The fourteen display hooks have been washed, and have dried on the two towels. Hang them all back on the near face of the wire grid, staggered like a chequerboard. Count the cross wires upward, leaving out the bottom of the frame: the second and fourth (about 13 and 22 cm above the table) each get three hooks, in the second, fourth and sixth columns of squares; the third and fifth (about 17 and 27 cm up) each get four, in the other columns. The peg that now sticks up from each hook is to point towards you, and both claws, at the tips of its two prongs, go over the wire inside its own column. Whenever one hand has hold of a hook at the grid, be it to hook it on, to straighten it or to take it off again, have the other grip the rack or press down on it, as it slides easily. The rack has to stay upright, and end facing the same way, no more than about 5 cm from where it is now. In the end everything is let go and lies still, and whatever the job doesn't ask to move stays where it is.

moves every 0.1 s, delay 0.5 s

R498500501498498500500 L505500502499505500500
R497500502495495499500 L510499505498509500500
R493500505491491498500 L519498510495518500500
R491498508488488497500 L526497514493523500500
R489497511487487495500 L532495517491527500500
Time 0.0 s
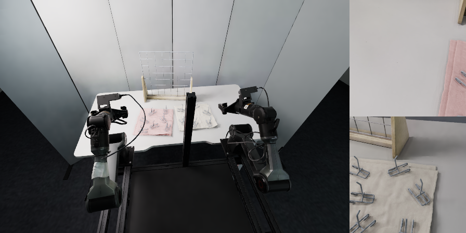C545 R572633403472547584595502531100 L426633389483552584598498521100

R487495514487487494500 L535493519491527500500
R483494519489488492500 L539491522490527501500
R479493523492489491500 L542491523489526502500
R480493523496492491500 L538491521491521502500
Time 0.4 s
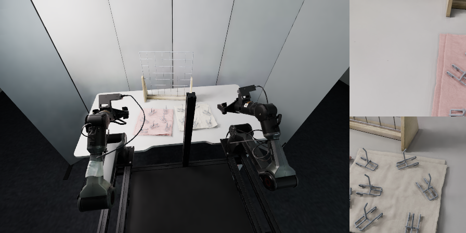C545 R570634404465555576592504540100 L430634391496557582600500506100

R482493520499494492500 L533492518493517501500
R489494514501498495500 L521493512497510500500
R495495510 L513494508499505499500
R499495508 L506495505
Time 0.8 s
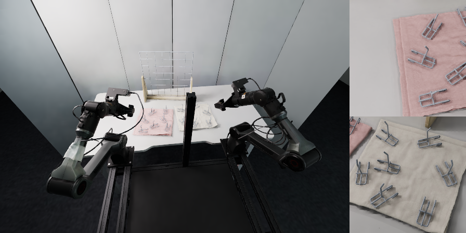C545 R565634408459569560585504553100 L442634397518568571597501476100

R499496505 L504495504
R499497504 L503495504
R499497504 L504495504
R499497504 L504495504
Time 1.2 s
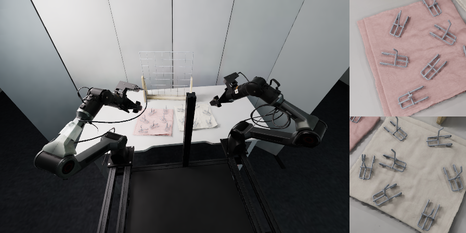C545 R560633412460573556581500558100 L449633400526573563592501461100

R499497503 L503495504
R498497503 L503495504
R498497503 L503495504
R499497503 L503495504
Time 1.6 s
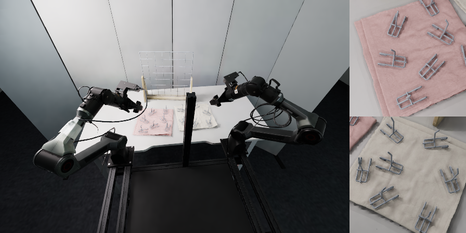C545 R561633413461573556582500557100 L449633400526574562592501461100

R499497503 L503495504
R499497503 L503495504
R499497503 L503495504
R499497503 L503495504
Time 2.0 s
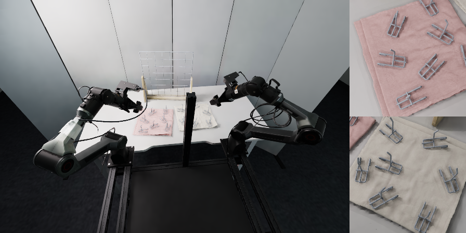C545 R561633413461573557582500557100 L449633400526574562592501460100

R499497503 L503495504
R499497503 L504495504
R499497503 L503495504
R499498502 L503495504
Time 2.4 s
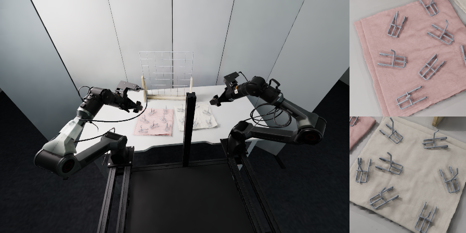C545 R561633413461573557582500557100 L449633400526574562592501460100

R499499502 L502495504
L503495504
L503495504
L502495504
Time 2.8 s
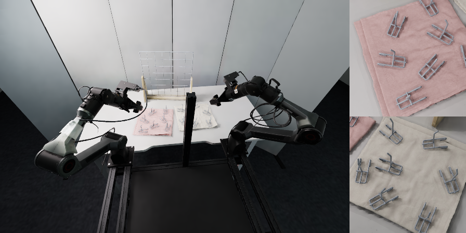C545 R560633413461573557582500557100 L450633400527574562592500461100

L502495504
L501495505
L501495505
L501495505
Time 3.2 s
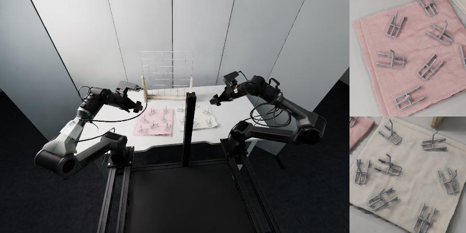C545 R561632413461573557582499557100 L450633400527574562592499460100

L501495505
R496503503497498497460 L500498512502497499460
R494507506495497494460 L500500519501495499460
R487513512491495488460 L498506530501492499460
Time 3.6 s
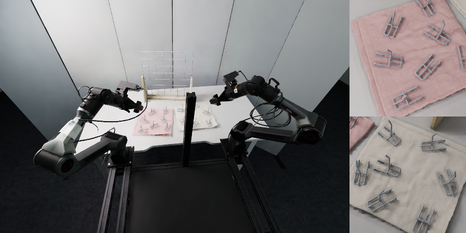C545 R560632414461572557582499557100 L450633400528574562592499460100

R483517516489493484464 L497513538500490499468
R476525525485489480477 L495519551500488498481
R472531530482485477492 L494524559500488497493
R469535533481482478500 L493525565501489497500
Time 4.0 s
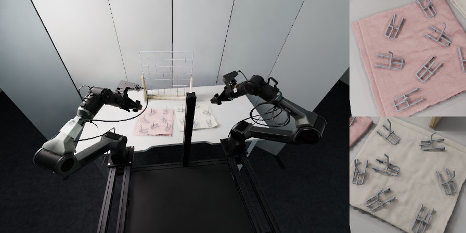C545 R560633415463575555582498558066 L450633402527573563592499462067

R468536533481481481500 L495525565503490496500
R469537532482480485500 L496525565504491496500
R469536532484479488500 L496524565506492496500
R468536532486479492500 L495523567508492497500
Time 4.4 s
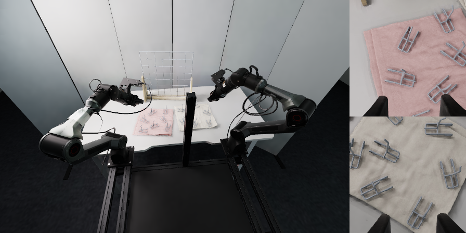C545 R552640423476589539574491567031 L449638417519573565596498473035

R468535532487478494500 L494520568510493498500
R468534531489478497500 L494518569513492498500
R468534531490478499500 L493518569514492499500
R470531527492480500500 L493516564514493500500
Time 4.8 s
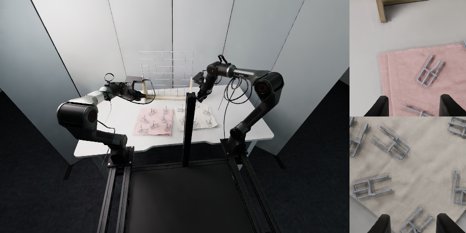C545 R540653436488598516555494583031 L448649438515573567598495483035

R473527525494481502500 L493514558514494501500
R478522519495484502500 L493511549513494501500
R482517516496486502500 L494509542511495501500
R487512510497490502500 L495505532509496501500
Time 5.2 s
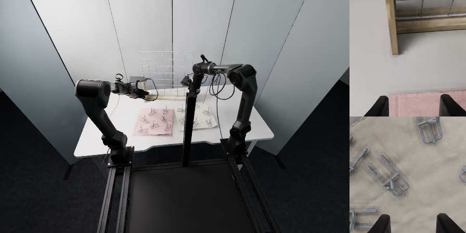C545 R528666449489599502533502594031 L447658459511566574599496489035

R491509506497492501500 L496502525508496501500
R496503501498495501500 L496499515505497500500
R499500498498497500500 L497497509504498500500
R501498495 L499497505
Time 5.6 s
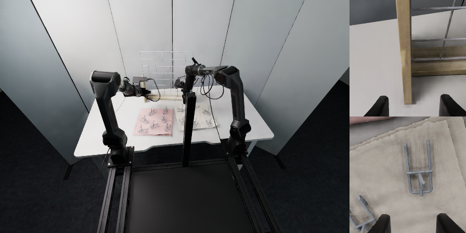C545 R519676459487599495515507599031 L445664475506557582600499494035

R501497495 L499497504
R502497495 L499497503
R502497495 L499497503
R502497495 L499497503
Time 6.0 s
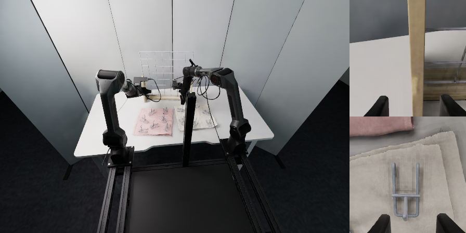C545 R516679462486599494508508599031 L444666480503552585600500496035

R501497495 L499497502
R502497495 L499497502
R502497494 L499497502
R502497494 L499497502
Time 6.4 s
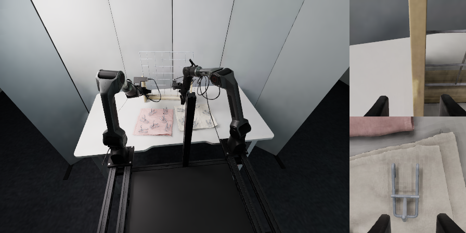C545 R516679462486599494507507599031 L444665481503552586600501496035

R502497494 L499497502
R502498494 L499497502
R502498494 L499497502
R502497494 L499497502
R502497494 L499498502
R502497494
R502498494
R502498494
R502498495
R501497496
R501498496
R501498496
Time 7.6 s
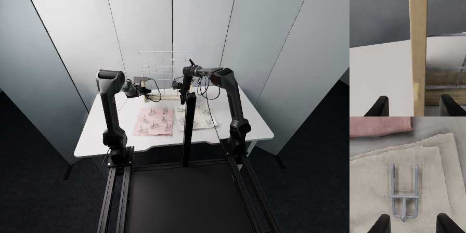C545 R516679462486599494507508599031 L444665481503551586600501496035

R501498496
R501497496
R503502494499501503500 L502503510
R504506492499502507500 L503506520
R503511492499501506500 L503509525
R499511496501501505500 L503511525
R496511498 L503513522
R496513497 L502514519
R496513497 L502513514
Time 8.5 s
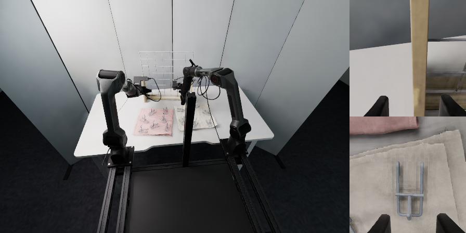C545 R517680460484598491508510599031 L444665484502550587600500497035

R496515496 L501511510
R498510495 L500508503
R499504495 L500505499
R499501495499499500470 L499503497498501501466
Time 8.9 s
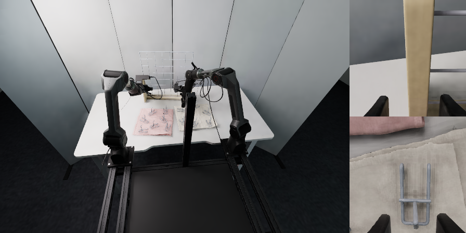C545 R517684460480598493509509599031 L445668493502549587600499498035

R499500495499499500470 L499503497498501502466
R499500495499499500484 L500503497498501501481
R499500496 L500503497498501502490
R499500496 L500503497498501501490
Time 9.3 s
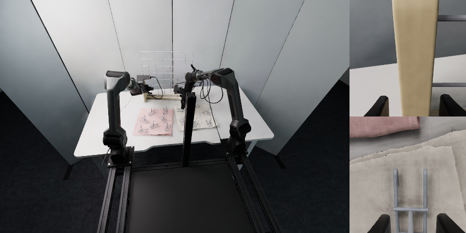C545 R516687460480598493509509599031 L446670496503549587600499497035

R500501495 L500503497498501501490
R500496496 L499503497
R500492496 L500503497
R500490495 L500503497
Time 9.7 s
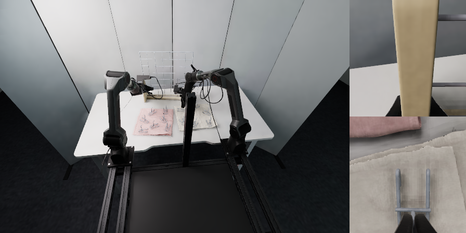C545 R516687460479598493509509599002 L446670496503549587600499498011

R499487496 L500503497
R499485497 L500503497
R499483498 L500503497
R499484498 L499503497
R500487497 L499503497
R500490497 L500503497
R500492497 L500503497
R500493497 L499503497
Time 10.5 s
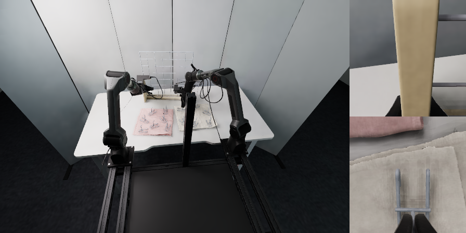C545 R516685460479598492508510599002 L446670496503549587600499498011

R500493497 L499503497
R500493498 L500503497
R500493498 L499503497
R500493497 L499503497
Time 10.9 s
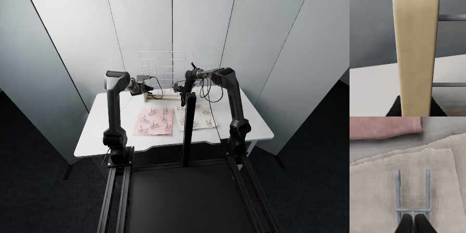C545 R516684460479597492508510599002 L446670496503549587600499498011

R500493497 L500503497
R500493497 L499503497
R500493497 L499503497
R500493497 L500503497
R500495498 L499503497
R500497498 L499503497
L500503497
L499503497
L499503497
R500492500 L500503497
R500484500 L500503497
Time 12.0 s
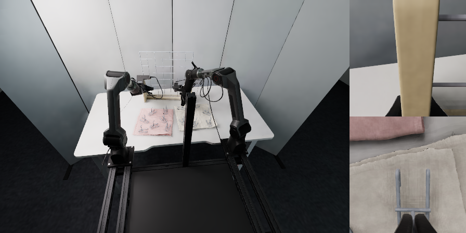C545 R516682459479597492509510599002 L446670496503549587600499498011

R499474502503506504499 L500502499499500501490
R499467505507511509499 L500500500500500500490
R499470509511520516499
R497476511515526521499
R497480516517531524499
R497479519519532524499
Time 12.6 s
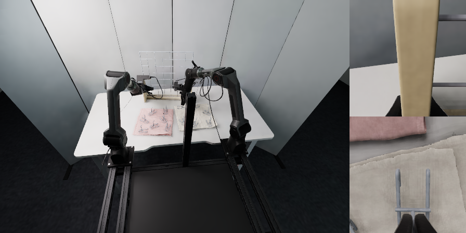C545 R516678459478597493509509599002 L446670496503549587600499498011

R498477521520532525499
R499475521521532525499
R499474521522532524499
R500473520523532522499
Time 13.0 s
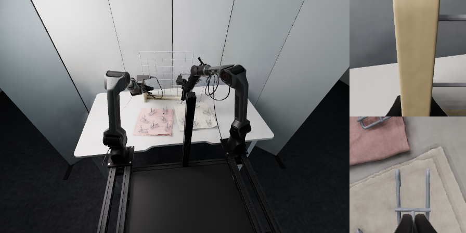C545 R515669460462591513531499595002 L446670496502549587600499498011

R503471521524532520499
R504469521525532520499
R505468521526532518499
R507469520526533518499
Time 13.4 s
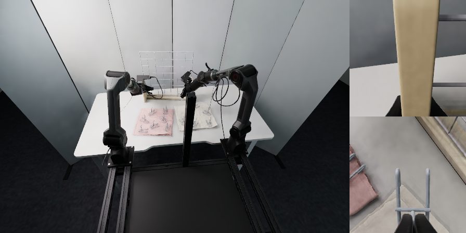C545 R515661465450573547563493577002 L446670496502549587600499498011

R509477518524530515499
R510481517523528512499
R508482520520523509499
R508484523517520507499
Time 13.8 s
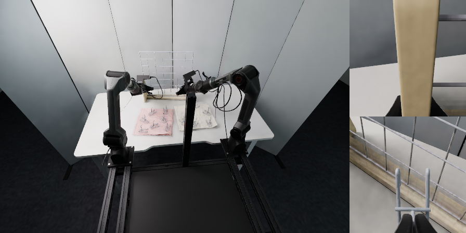C545 R513651470458545579586493550002 L446670496502549587600499498011

R507490522511513504499
R507495521507508502499
R506499514504504500499
R506500509503503500499
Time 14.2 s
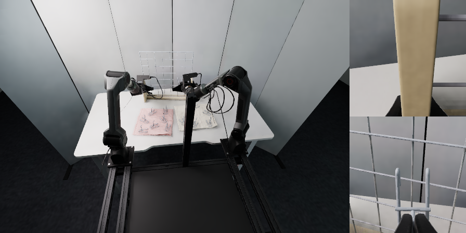C545 R514645475480519596598498521002 L446670496502549587600499498011

R504500505502502499499
R504499504502502499499
R504499504502502499499
R504500503502502499499
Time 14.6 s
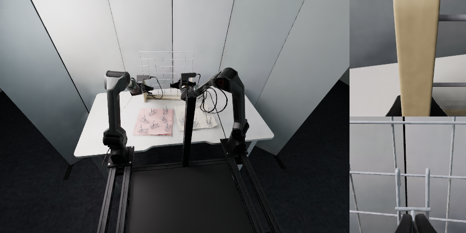C545 R515643481489510599599501511002 L446670496502549587600499498011

R504500503502502498499
R504500503502502498499
R504500503502502498499
R504500503502502498499
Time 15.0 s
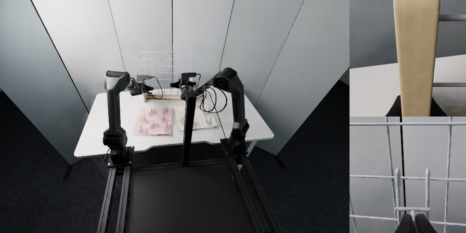C545 R515642482489510599599501511002 L446670496502549587600499498011

R504500503502502498499
R504500503
R503500502
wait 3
R499498506501501501499
R499496512501502503499
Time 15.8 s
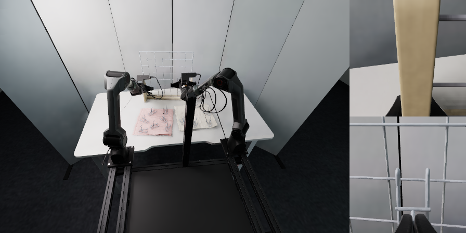C545 R515643482490509599600500510002 L446670496502549587600499498011

R499498513501502502499
R499501511
R499504507500501501499
R499504505
R499503504
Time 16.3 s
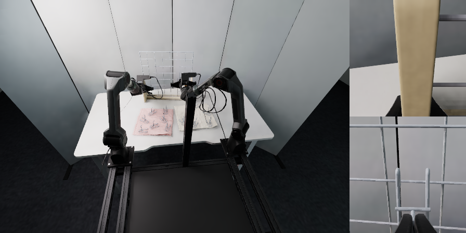C545 R515642484491507599600501509002 L446670496502549587600499498011

R499503505500501501499
R499507503499501500499
R499510501498500499499
R500513499497500498499
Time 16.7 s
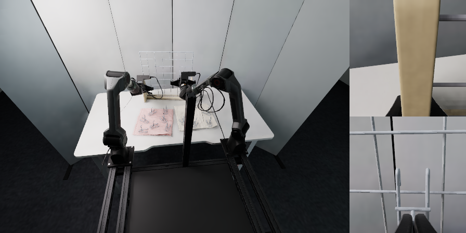C545 R515643487493507600600501506002 L446670496502549587600499498011

R500514498497500498499
R501514498497500498499
R501513498497500498499
R501507497498499499499
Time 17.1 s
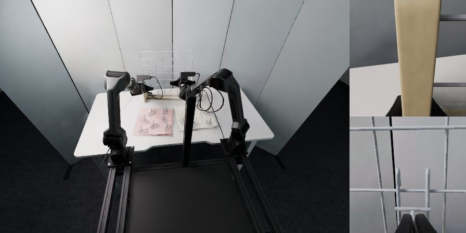C545 R515644488494507600600501506002 L446670496502549587600499498011

R501501496499499500499
R501502497
R501502497
R501502497
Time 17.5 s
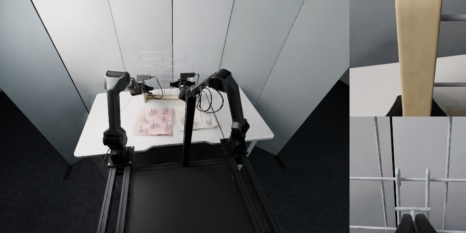C545 R515646488494508600600500506002 L446670496503549587600498498011

R501503497
R501502497
R501502497
R501502497
R501502497
R501503497
R501502497
R501502497
R501502497
R500502498
R500502498
R500502498
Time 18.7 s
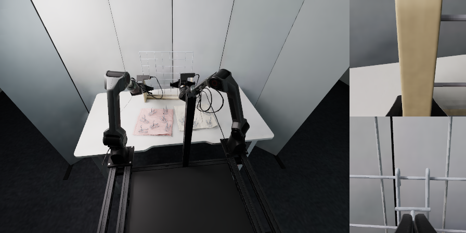C545 R515646488494508600600499506002 L446670496503549587600498498011

R500502498
R500502498
R500502498
R500502498
R501502499
R501502500
R501502500
R501502500
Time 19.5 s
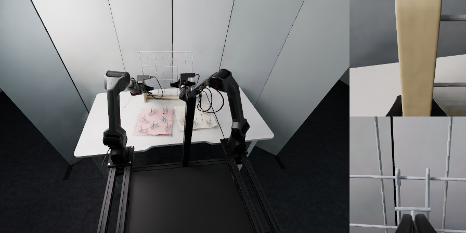C545 R515646488494508599600499507002 L446670496503549587600499498011

R501502500499500500529
R500502500499500500529
R499501500500500500519
hold
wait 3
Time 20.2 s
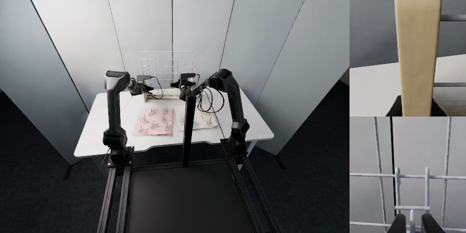C545 R516646487494509599600499507027 L446670496503549587600499498011

R498498493
R498498485499500501500
R498497471498499502500
R498496461497497504500
R503502465490492513500
R508510473482487521500
R511517485475487528500
